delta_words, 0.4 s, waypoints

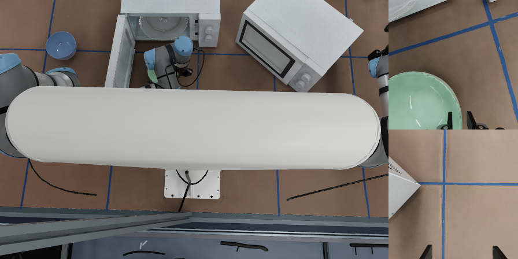R 841 1268 627, 9 100 0, 100 -9 -2, 87. L -92 1372 620, -16 99 5, 94 17 -28, 26. Camera 1445, 0 97 24, 100 1 0

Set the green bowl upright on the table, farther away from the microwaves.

L left 3 down 7 near 1 tipaway 0 close 1
